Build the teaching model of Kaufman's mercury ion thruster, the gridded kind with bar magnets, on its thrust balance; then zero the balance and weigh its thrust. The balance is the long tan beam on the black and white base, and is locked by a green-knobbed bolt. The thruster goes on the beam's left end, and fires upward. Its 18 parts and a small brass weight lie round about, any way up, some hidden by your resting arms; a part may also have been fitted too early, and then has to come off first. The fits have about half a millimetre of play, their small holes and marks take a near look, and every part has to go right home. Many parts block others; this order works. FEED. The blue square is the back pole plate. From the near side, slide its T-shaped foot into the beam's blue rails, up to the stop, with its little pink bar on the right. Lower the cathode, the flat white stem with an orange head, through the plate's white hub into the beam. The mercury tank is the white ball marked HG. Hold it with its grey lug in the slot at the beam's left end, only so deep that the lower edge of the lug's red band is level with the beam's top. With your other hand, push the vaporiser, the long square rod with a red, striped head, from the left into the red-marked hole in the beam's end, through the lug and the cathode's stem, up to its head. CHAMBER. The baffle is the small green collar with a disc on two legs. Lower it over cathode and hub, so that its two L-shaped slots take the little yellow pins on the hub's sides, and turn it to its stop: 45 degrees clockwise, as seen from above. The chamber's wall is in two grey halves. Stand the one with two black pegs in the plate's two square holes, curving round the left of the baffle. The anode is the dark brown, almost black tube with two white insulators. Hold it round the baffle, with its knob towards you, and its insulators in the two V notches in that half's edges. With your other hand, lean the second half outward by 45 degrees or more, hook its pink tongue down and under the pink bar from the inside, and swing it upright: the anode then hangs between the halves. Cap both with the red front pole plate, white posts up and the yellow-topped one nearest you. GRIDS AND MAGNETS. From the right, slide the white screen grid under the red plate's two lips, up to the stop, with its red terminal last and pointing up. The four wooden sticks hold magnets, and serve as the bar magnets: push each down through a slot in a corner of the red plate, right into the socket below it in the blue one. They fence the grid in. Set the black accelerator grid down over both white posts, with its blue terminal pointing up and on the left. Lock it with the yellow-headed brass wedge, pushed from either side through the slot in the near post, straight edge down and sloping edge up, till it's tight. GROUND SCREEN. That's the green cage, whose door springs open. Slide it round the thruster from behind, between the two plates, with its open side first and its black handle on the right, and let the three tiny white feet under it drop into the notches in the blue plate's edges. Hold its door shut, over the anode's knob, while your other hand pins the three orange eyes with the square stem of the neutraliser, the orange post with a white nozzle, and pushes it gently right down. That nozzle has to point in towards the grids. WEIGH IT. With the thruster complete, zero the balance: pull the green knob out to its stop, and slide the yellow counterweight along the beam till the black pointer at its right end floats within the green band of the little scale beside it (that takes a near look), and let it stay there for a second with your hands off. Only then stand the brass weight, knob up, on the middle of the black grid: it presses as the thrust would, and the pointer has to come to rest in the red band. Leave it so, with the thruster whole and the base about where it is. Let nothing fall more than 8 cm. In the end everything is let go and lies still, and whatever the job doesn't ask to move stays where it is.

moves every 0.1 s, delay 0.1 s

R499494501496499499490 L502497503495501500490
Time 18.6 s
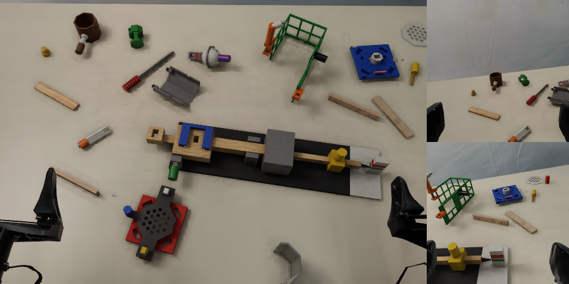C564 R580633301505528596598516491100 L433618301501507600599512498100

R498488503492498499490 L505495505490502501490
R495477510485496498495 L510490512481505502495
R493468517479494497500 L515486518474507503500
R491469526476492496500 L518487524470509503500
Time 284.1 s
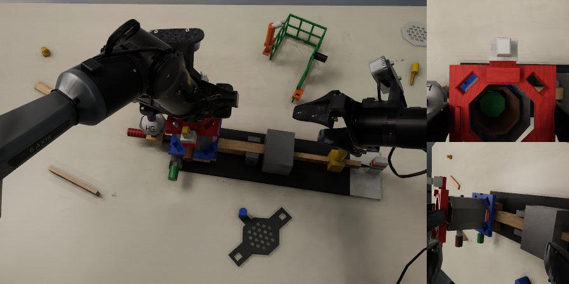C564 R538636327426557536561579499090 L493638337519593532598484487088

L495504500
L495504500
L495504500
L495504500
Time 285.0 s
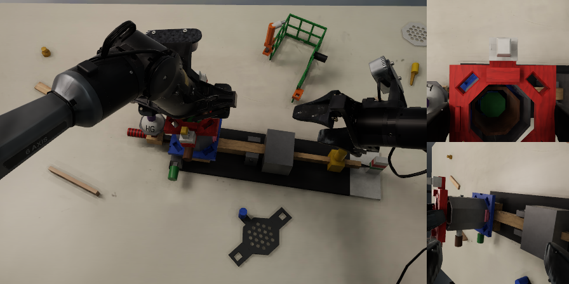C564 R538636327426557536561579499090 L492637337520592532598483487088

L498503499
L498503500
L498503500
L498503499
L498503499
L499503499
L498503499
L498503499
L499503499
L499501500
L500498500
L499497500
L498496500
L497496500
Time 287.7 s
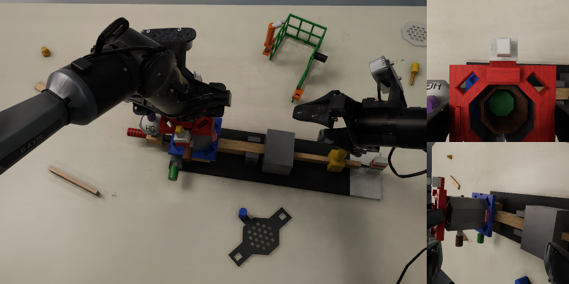C564 R538636327426557536561579499090 L490638337519593531598484487088

L502498501
L502498501
L502498501
L502498501
L501498501
L503498500500501499490
L504498499
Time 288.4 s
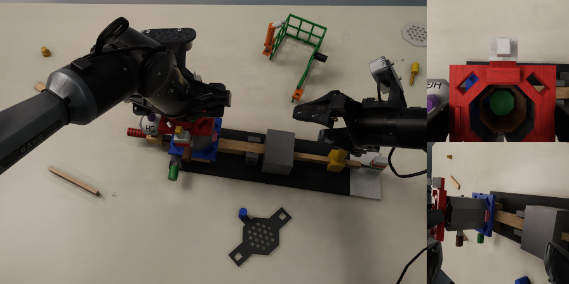C564 R538636327426557536561579499090 L490638337519593531598484488088

L504499499
L504500500
L504500500
L504500500
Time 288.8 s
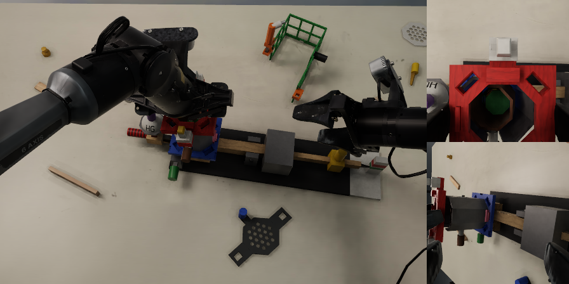C564 R538636327426557536561579499090 L491637337520593531598483487088

L503501500
L503501500
L502501500
L502501500
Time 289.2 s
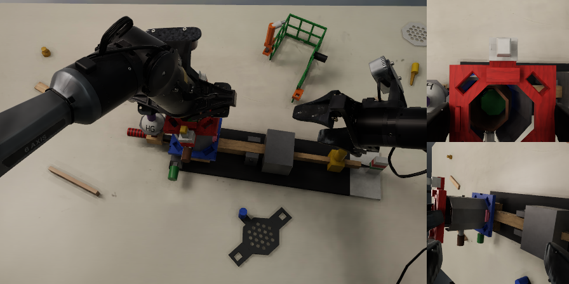C564 R538636327426557536561579499090 L492637337520593531598483486088

hold
hold
hold
hold
L500499500
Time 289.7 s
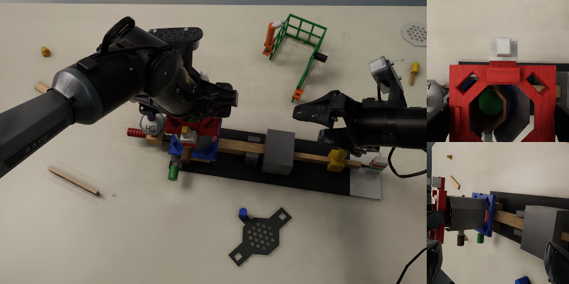C564 R538636327426557536561579499090 L493637337521593531598483487088

L500497500
L500495500
L499492500
L498488501
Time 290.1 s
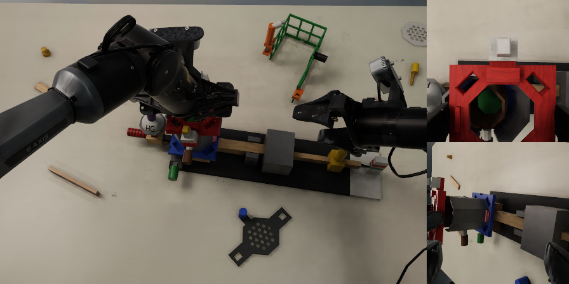C564 R538636327426557536561579499090 L493636336520593530598483487088

L497485502
L496482502
L495480502
L494479502
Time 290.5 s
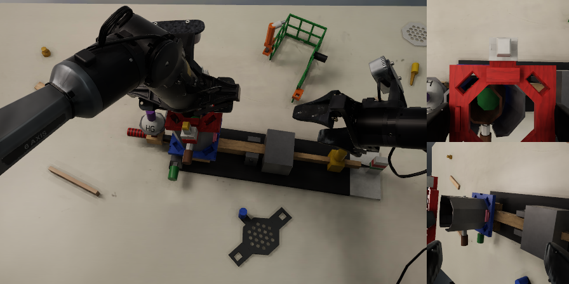C564 R538636327426557536561579499090 L493633336520594529598483487088

L494478502
L495483502
L495488502
L495492502
